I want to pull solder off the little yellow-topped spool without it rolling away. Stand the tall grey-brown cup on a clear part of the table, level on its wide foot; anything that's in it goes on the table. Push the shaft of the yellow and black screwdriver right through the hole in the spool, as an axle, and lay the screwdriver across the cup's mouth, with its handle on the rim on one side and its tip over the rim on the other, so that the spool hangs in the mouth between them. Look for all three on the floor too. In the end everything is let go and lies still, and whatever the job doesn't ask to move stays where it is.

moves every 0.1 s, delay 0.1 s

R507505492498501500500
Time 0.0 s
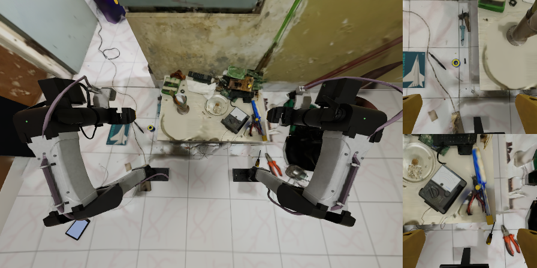C574 R596620303500589545600502495094 L419618307503587549600500495094

R513510485497501501500
R524518470493502501495
R529521461491502502495
R534526453489501503493
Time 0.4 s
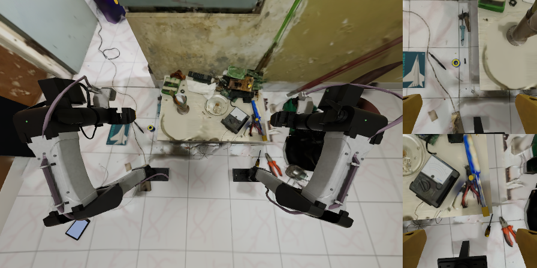C574 R604626294502593536599503487090 L419618307503587549600500495094

R537532451488500504495
R535538453487499504494
R531541456487498503500
R527549459485498503494
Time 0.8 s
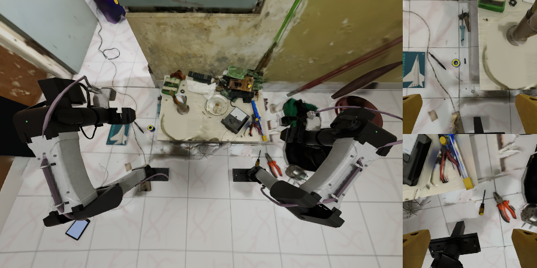C574 R615637279499598521598506479083 L419618307503587549600500495094

R528556460483500503495
R524563464482501503494 L507504505503501498500
R520564467482501503500 L513509511506502497500
R513568470481502503494 L528516520511503494489
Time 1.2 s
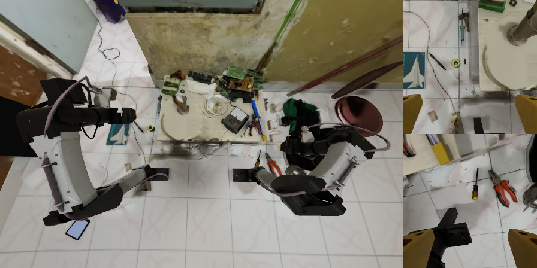C574 R624660266493600502596507473074 L420621309503587550600500494094

R511572471480504504495 L540519525516504490489
R506572472481504504494 L547522527518504487487
R504570473483505503500 L549525527517504485492
R499570475487505502493 L551528528517504484487
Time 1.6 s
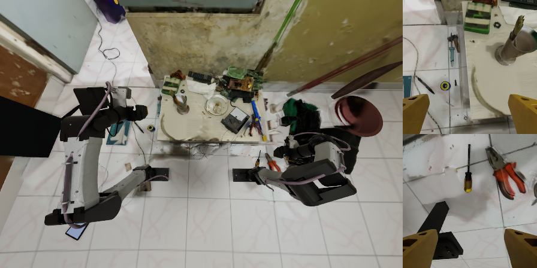C574 R627685259488598485595506470066 L433629321513572568599494487076

R496573477490504501495 L553531529517505483491
R490569480493503502494 L551531527515505484488
R485563483494502502500 L548530525514505485492
R485548488496502502500 L538526520509504488493
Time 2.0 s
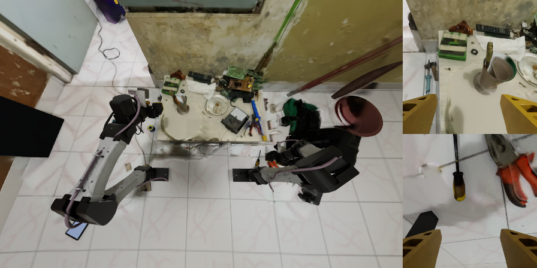C574 R626710254488597479594504467058 L451637334528549582596484476060

R486537491497502502500 L528525513504503491500
R492520495 L515514507502501494500
R495509497 L508505502501500496500
R498502498 L504501500
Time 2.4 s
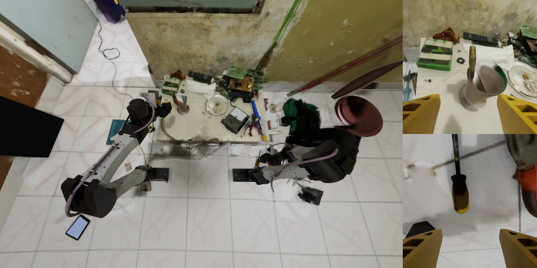C574 R623719252486596477594505466058 L457644337533544583594479474057

R500502499 L503499500
R499502499 L503498500
R499502499 L503499500
R499501498 L503499500
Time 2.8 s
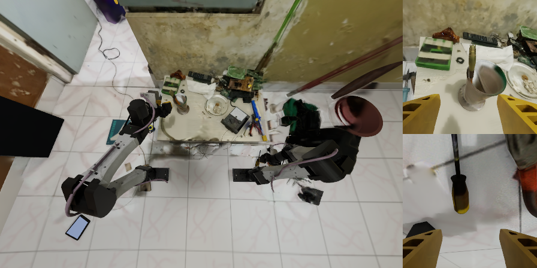C574 R623719252486596477594505465058 L457644337533544583594478474057

L502500500
hold
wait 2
R496507500 L504503507
R493515500 L507507515
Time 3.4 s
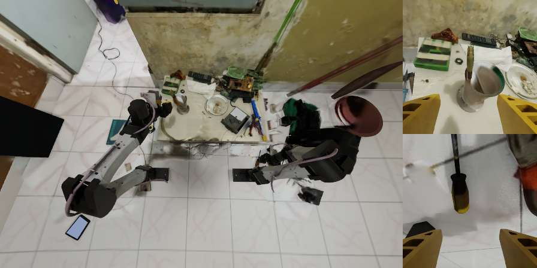C574 R623720252487596477593504465058 L458644338534543584594477473057

R486526499 L512513527
R482532499 L516511538
R484532497 L516505541
R487530495 L514499540503499500500
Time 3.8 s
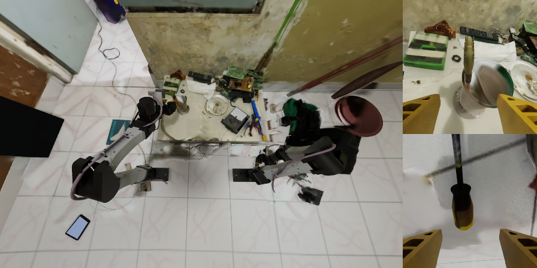C574 R619729251488596477594503465058 L462653345535546581593477473057

R492523496 L509494532504499500500
R494517496 L507492527504499499500
R497508498 L504488518504499499500
R499503500 L502486513504499499500
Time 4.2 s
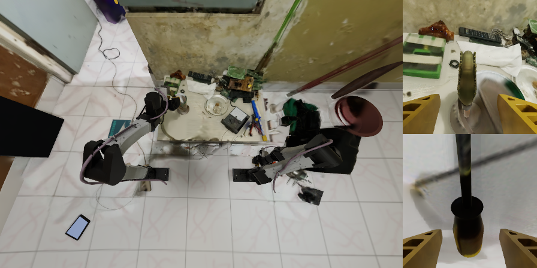C574 R617737250487596476593504465058 L466657353535547581594477473057

L501484510504499499500
R501500502 L501484510504499500500
L501485509504499500500
L501485509504499500500
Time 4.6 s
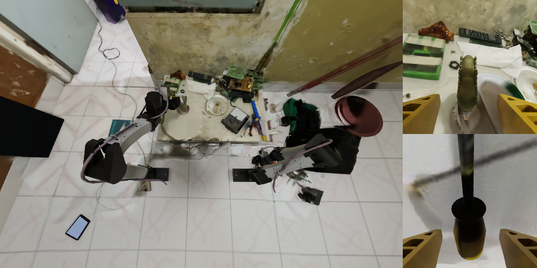C574 R617737250487596476593504465058 L466656354535546582594477473057

L501489506
L500494504
L500498502
hold
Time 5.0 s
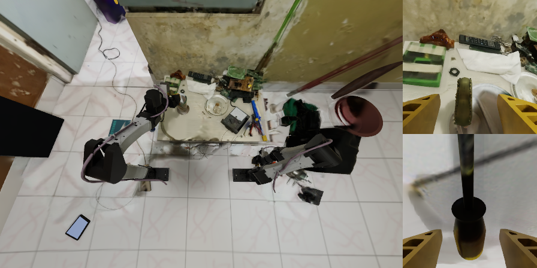C574 R617737250487596476593504465058 L466653356534544583594477474057

hold
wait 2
R500500500500501500460 L500500500500500500460
R500500500500501500460 L500500500500500500460
R500500500500501500464 L500500500500500500465
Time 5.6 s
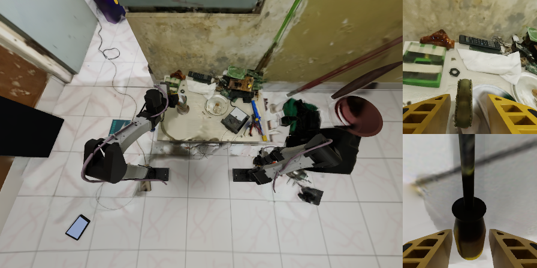C574 R617737250487596476594504465027 L466653356534544583594477474017

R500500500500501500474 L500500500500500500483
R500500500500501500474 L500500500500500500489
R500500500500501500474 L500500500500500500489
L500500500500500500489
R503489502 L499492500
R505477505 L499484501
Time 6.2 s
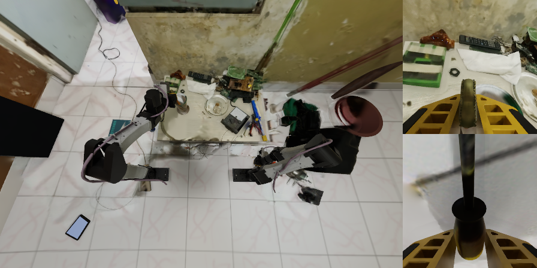C574 R616737249486596475594505465027 L466653356534544583594477474011

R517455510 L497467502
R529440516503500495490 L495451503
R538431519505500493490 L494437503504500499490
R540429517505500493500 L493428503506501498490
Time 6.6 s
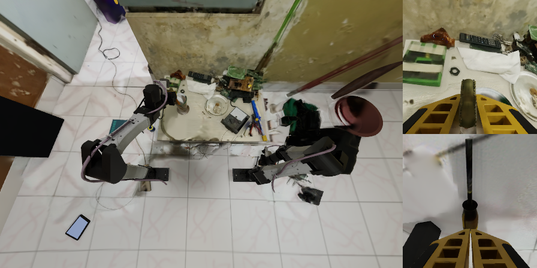C574 R618719250482595473593508464000 L466646357533549581594478475011

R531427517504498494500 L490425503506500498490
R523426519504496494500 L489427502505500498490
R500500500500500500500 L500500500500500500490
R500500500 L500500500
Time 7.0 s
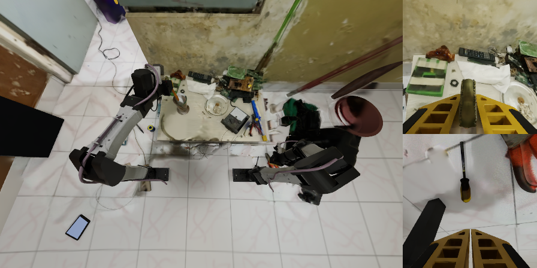C574 R626699254486596476593504463000 L466626360533544584594477475011

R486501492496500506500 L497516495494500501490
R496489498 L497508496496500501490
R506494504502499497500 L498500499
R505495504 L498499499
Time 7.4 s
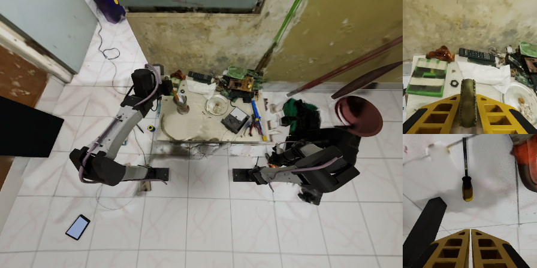C574 R622701251479594472592509463000 L465631359533548581594477476011

R505495504 L498499499
R504503503500499498540 L497492499
R503512501499499499540 L496485499
R498530497497499500539 L494467499502500499490
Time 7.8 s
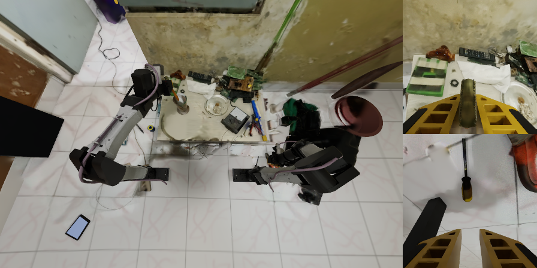C574 R622701252481594473593508463028 L465630359532549581594477476011

R490545492494499503517 L492453499504500498490
R479551484491499506508 L488455491498495496490
R475549481490499505500 L485462483491490494490
R475543478492499504500 L482490470481482490490
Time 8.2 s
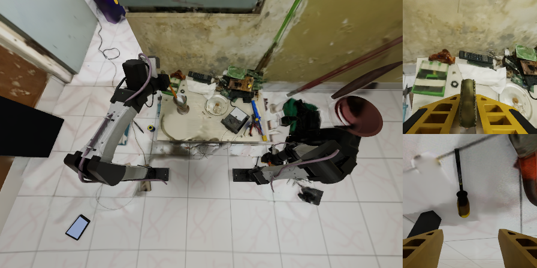C574 R621718251480594471593508463056 L464620356531555578595475480011

R475538476494499503500 L480512463476475487490
R477531474495499503500 L480535460471471485490
R480525474495499503500 L482543462471469485490
R483522475496498503500 L485551462471469485490
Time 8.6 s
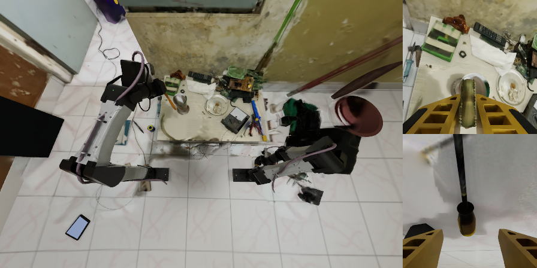C574 R616728246480593469592507462056 L458628346521573565593465509011

R485520477496498503500 L486560461468469486490
R486515480496497503500 L486568459465468486490
R488511483496497503500 L487574461463467486490
R489506486496497503500 L487580462461467485490
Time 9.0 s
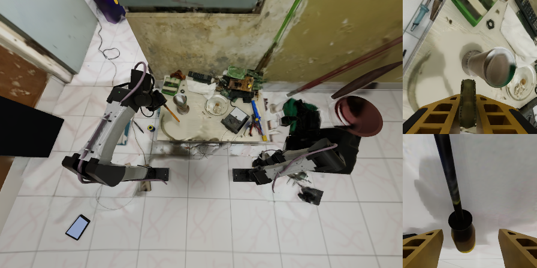C574 R615735243481593469592506462056 L454644334514589543581465547011

R491503489497498503500 L488580463461467485490
R492501491497498503500 L491577464462468485490
R492501492497498503500 L493576464461469485490
R493502493497498502500 L496567468467474487490
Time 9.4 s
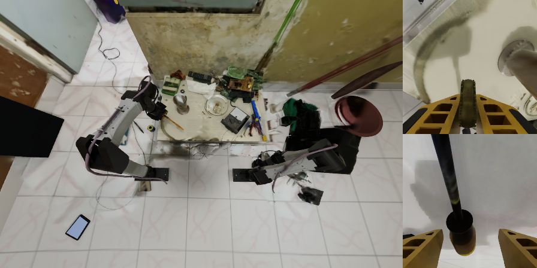C574 R614736241480593469592507462056 L450669325517598510557482580011

R494502493498498502500 L499556473474479489490
R494501494498499502500 L502540481484487492490
R496500495 L501531487491491494490
R498500497 L500523487493494496490
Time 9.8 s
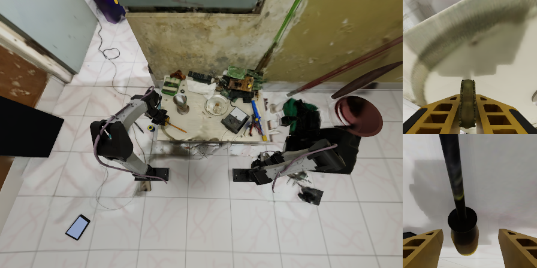C574 R613736240479592467593508463056 L449687321525597492540497592011

R499500499 L499519486493496498490
L497516487494497499490
L496514487494497500490
L495513486494497501490
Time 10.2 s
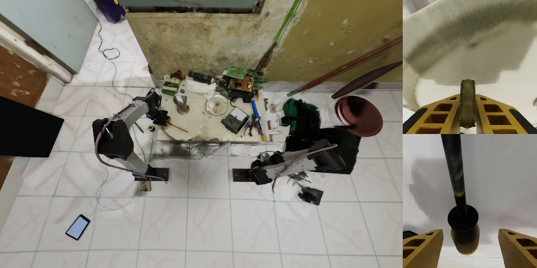C574 R612736240479592466593508463056 L450688321528596492539496592011

L495513486494497501490
L495513486494497501490
L494512487494498501490
L494510489495498502490
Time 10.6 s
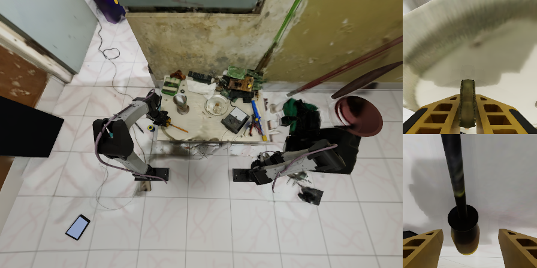C574 R612736240479592466593508463056 L451689320530595491537497593011

L494508492497499502490
L495507494497500503490
L495504497499501503490
L496503499
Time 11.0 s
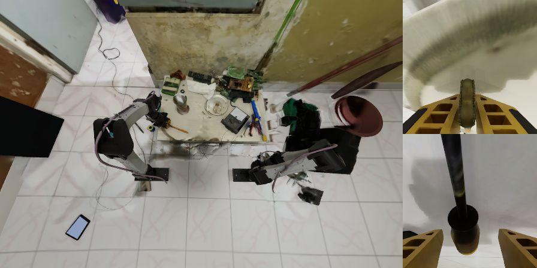C574 R612736240479592466593508463056 L450691317530595488536500593011

L496501499
L496501499
L496501500
L497501500
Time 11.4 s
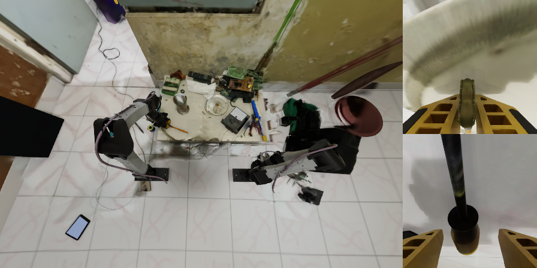C574 R612736240479592466593508463056 L450691317530595488536501593011

L497501500
L498500500
hold
hold
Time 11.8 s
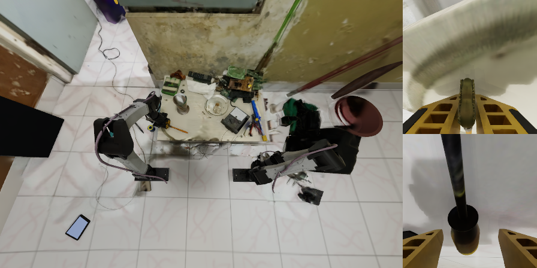C574 R612736240479592466593508463056 L449691317528595488536501593011

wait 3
R504497503
R508493505
R502493500500500496500
R502495499500500489500
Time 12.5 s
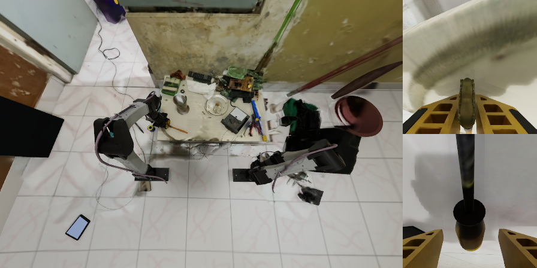C574 R611735239477591465592510463056 L449691317527595488536501593011

R503498499500500490500
R498498496498500495500
R502500498499500497500
R503500499
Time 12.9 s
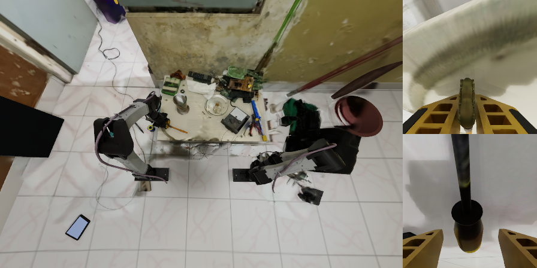C574 R612736239484593466593503463056 L449691317527595488536501593011

R501499498498499499460 L501499501500500499536
R500499497498499500460 L501499501500500499536
R500499498498499499465 L504499501500499498524
R501500498499499499474 L507497501500499496500
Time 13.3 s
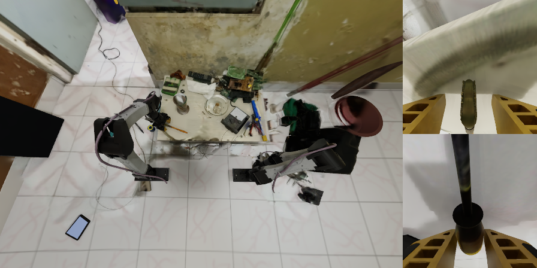C574 R612736239485593467593502462026 L447692317524596488537502593046

R500499498499499499474 L507497501500499496500
R500499498499499500474 L506497501500499496500
R500499498 L506497501500499496500
L505498501500499497500
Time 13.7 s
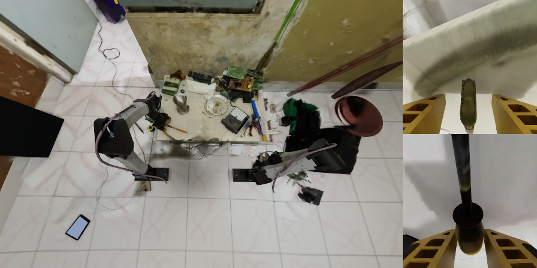C574 R612736239485593466593501463026 L448692317525596488537502593046

L503498501
L502499501
hold
hold
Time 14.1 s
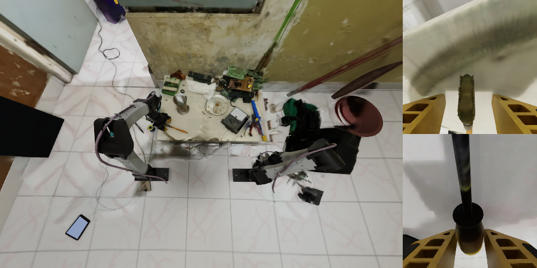C574 R613736239486593466593501463026 L449691317527595488537501593046

hold
hold
R500500500500500500514
R500500500500500500512
R500500500500500500510
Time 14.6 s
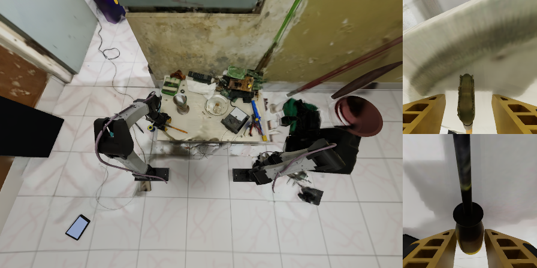C574 R612736239485593466593501463032 L449691317527595488537501593046

hold
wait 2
R499501499501499501500
R499502498501498503500
R498504497501499503500
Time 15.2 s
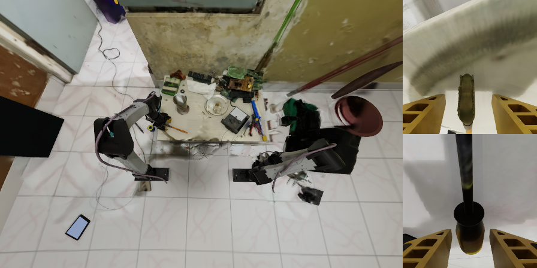C574 R612736239485593466593501464038 L449691317527595488537501593046

R498506497
R499505498501500502462
R499503499501500501462
R500502500501501501474
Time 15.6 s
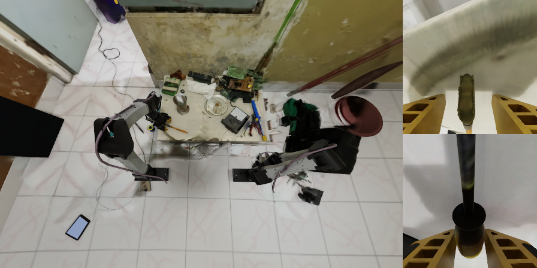C574 R612737238484593465594503465027 L449691317527595488537501593046

R500502501500501501474
R500502501500501501474
R501502501
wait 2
R498501500
R498501500
R498501500
R498501500
R498501500
R498501500
R498501500
R498501500
R498501500
R498501500
R501492505 L499495501
R505482511 L497490501
R517464523 L493479503
